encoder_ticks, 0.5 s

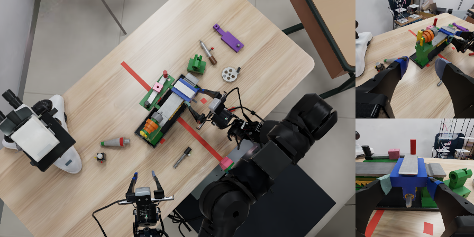R joints 0 3 -25 44 14 -11 57, 313 -67 97, 99 16 -1, 16 -99 0, 56. L joints 46 -59 -11 93 -30 -30 -36, 216 238 218, 75 -61 -26, -63 -78 0, 44. Camera 67 239 1402, 17 -16 -97, -69 -72 0
2047,2082,1766,2549,2207,1919,2702,56,2576,1375,1921,3107,1708,1708,1633,44

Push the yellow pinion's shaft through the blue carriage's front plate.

2064,2049,1695,2517,2253,1855,2722,45,2576,1375,1921,3107,1708,1708,1633,44
